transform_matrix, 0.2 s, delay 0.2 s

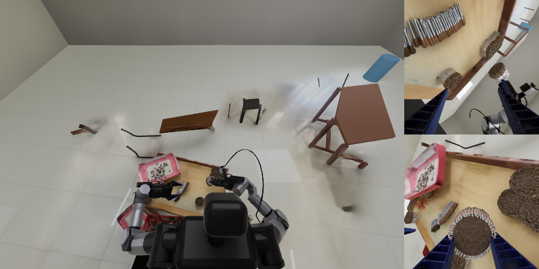R 417 -29 150, 45 62 -64, 31 -78 -54, 50. L 349 217 143, 27 -79 -54, 64 -27 72, 83. Camera -54 62 1333, 62 -1 -79, -1 -100 1
right matrix: 0.837 0.309 0.452 0.417 -0.049 -0.780 0.624 -0.029 0.545 -0.544 -0.637 0.150; gripper: 0.050
left matrix: 0.721 0.636 0.274 0.349 0.543 -0.273 -0.794 0.217 -0.430 0.721 -0.543 0.143; gripper: 0.083

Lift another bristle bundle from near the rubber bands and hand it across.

right matrix: 0.855 0.285 0.434 0.443 0.094 -0.907 0.411 -0.044 0.510 -0.311 -0.802 0.135; gripper: 0.037
left matrix: 0.708 0.646 0.287 0.338 0.655 -0.446 -0.610 0.277 -0.266 0.619 -0.739 0.131; gripper: 0.084
